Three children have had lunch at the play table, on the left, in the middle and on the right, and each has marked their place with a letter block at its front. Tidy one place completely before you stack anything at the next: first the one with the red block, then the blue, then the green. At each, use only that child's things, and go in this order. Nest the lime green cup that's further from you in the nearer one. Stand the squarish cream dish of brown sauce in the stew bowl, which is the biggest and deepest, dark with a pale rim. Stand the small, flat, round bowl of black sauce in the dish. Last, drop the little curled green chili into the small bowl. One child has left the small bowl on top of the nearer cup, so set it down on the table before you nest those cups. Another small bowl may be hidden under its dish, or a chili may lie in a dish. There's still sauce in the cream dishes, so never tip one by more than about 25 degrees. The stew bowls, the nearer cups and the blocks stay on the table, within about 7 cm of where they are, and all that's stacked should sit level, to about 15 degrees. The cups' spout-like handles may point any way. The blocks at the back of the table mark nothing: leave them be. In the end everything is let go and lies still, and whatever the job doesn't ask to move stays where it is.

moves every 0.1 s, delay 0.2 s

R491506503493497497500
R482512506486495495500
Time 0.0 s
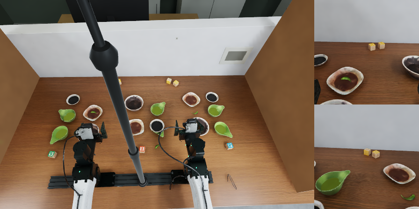C556 R544694356489506599599500511100 L420697352493508599600494507101

R477513508481493493500
R479504508482495492500
R480500509484496491500
R479501510484495491500
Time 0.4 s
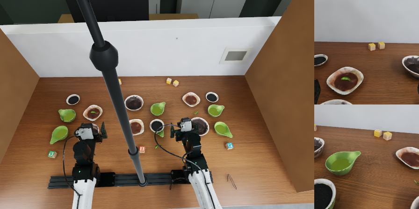C556 R537702357481527594598498520100 L420697352493508599600494507101

R480502511484495491500
R479502512484495492500
R476501513485494492500
R475501513485494493500
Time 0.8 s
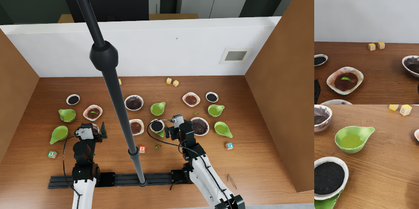C556 R530707358477552583595495529100 L420697352493508599600494507101

R475501513484494493500
R474501514484494494500
R472501515484493495500
R470501514484492496500
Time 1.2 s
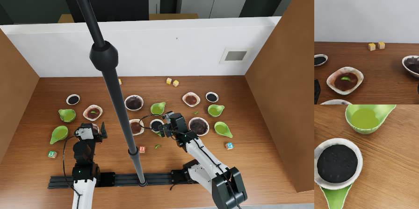C556 R523713360478573565592493538100 L420697352493508599600494507101

R468502514484492496500
R468503513484492497500
R475500511490494499500
R478500509492494500500
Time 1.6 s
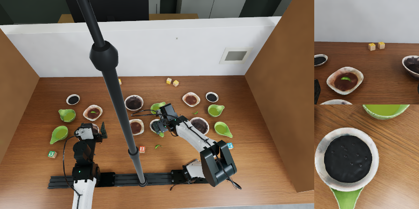C556 R516717363483588544589495546100 L420697352493508599600494507101

R480501507492494500500
R480502508492494500500
R483501507495495500500
R486500506498496501500
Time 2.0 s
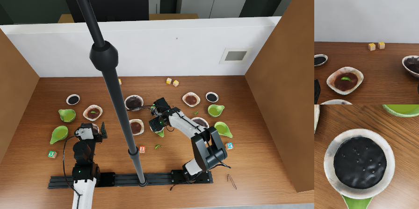C556 R512720365484594531587498550100 L420697352493508599600494507101

R489501504500497502500
R492502504
R492504503
R493507502
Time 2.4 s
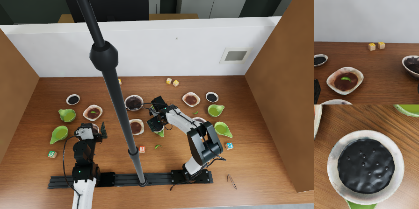C556 R510721365484595527586500552100 L420697352493508599600494507101

R495508500
R496508498
R496506498
R496504498
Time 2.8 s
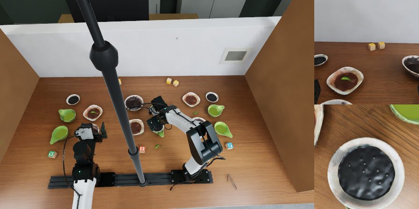C556 R509722366483595528586500552100 L420697352493508599600494507101

R496504498
R497504498
R498503499
hold
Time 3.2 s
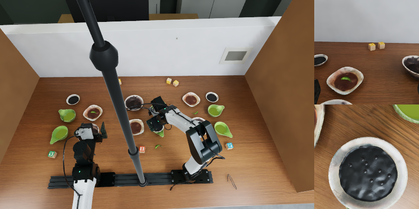C556 R508723366483595527585500552100 L420697352493508599600494507101

hold
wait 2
R499508500
R499514501
R500518499
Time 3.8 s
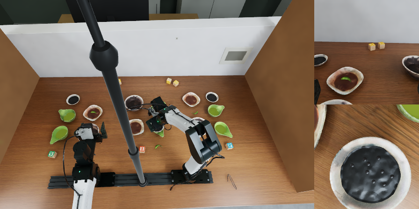C556 R508723366482595527585501553100 L420697352493508599600494507101

R501512499
R501509499
R500507501
R501509500
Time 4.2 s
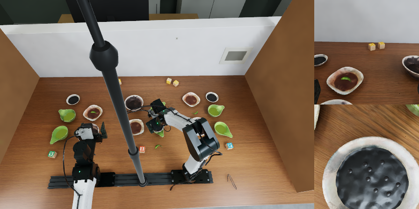C556 R507728366482595527584501554100 L420697352493508599600494507101

R501509499
R501509499
R501509500
R501506500
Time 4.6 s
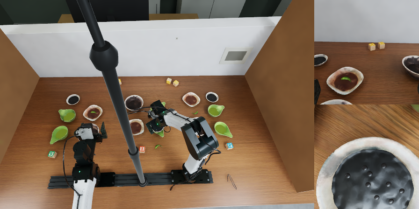C556 R507731366482595527584501554100 L420697352493508599600494507101

R501503499
hold
hold
hold
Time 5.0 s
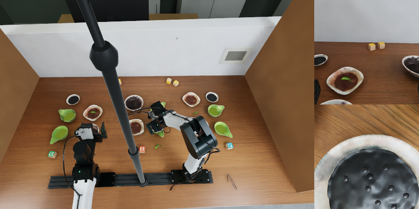C556 R508733366482595527584501554100 L420697352493508599600494507101

R500500501500500500475
R500500501500500500475
R500500501500500500487
R500500501500501500487
R500500501500500500487
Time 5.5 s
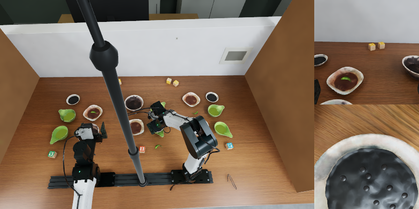C556 R508733366482595526584501554089 L420697352493508599600494507101

R495478509505500503490
R490457517510500506490
R503443514507497504490
R515433510505494503490
R530433511505490503490
R538439513505487502490
R536465513506485502490
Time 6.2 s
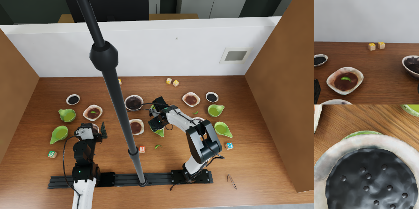C556 R511722365482595524583502556089 L420697352493508599600494507101

R529489512507484503490
R524506506505484502490
R521520501502485501490
R518529499501485500490
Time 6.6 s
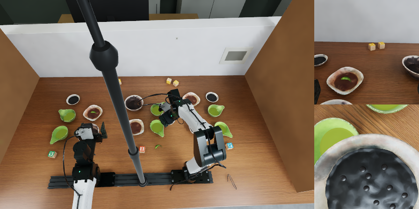C556 R524715369479595524577501563089 L420697352493508599600494507101

R516535499500486500490
R511525497499490500490
R509522497499491501490
R508521500501492501490
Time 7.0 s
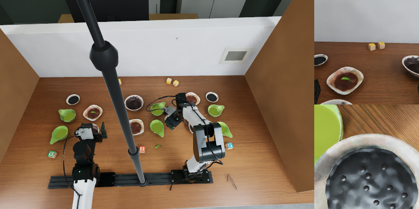C556 R531725370477595521569501572089 L420697352493508599600494507101

R509524499500493501490
R509522497499494501490
R506514498499496501490
R503510500500497501490
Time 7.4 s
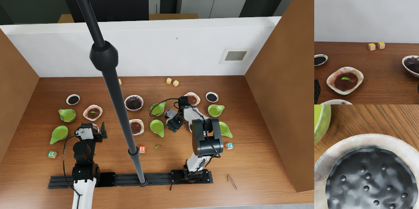C556 R534733370476595519564501577089 L420697352493508599600494507101

R501509500
R501509499
R502509498
R502508499
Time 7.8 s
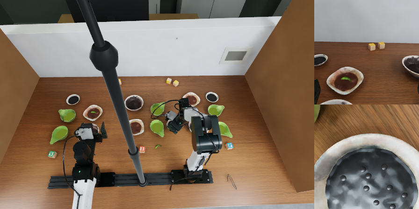C556 R535737370475595518561500579089 L420697352493508599600494507101

R502508499
R502508499
R501505499
R501502499
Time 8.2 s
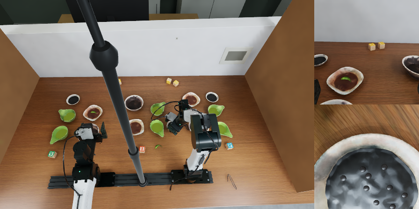C556 R535740370475595518561500580089 L420697352493508599600494507101

hold
hold
hold
hold
hold
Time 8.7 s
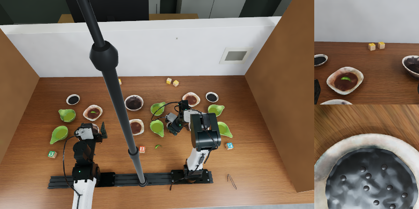C556 R535741369475595518561501579089 L420697352493508599600494507101

hold
hold
hold
R500499500500500500514
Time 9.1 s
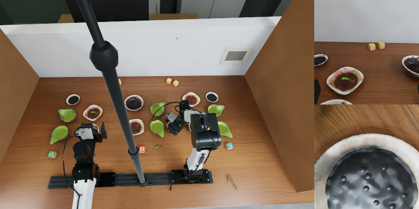C556 R535741369474595518561502579089 L420697352493508599600494507101

R500500500500500500512
R500499500500500500509
R501500501
R501500500
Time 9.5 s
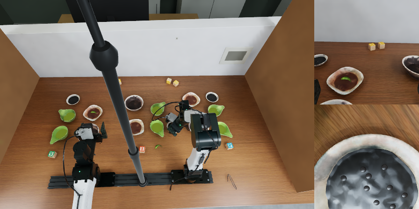C556 R535741369474595518561502579100 L420697352493508599600494507101

hold
R499480511506500500500
R499460522512500501500
R495447517509500499500
R491440512505499496500
R479444514503498490500
R467449520504497484500
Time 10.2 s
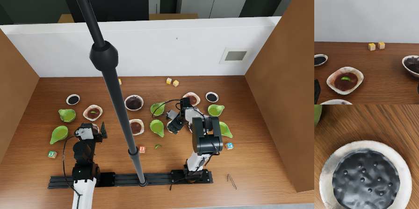C556 R535733370474594520561500579100 L420697352493508599600494507101

R463465526505498483460
R466484527504501483460
R472500522501503483460
R472503520501503483463
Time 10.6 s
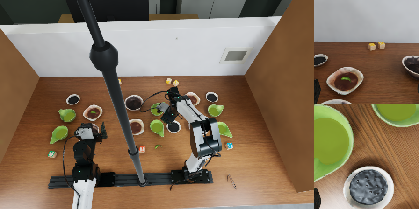C556 R522718375482596520553492585070 L420697352493508599600494507101

R471500523503502484475
R472498523503502486492
R481498518503502489500
R485500516504502490500
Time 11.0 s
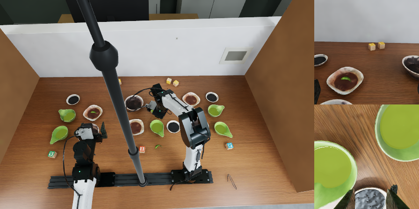C556 R511720380496599516548487587025 L420697352493508599600494507101

R487500514503502491500
R486502513503501491500
R488502512503501492500
R491501510503501493500
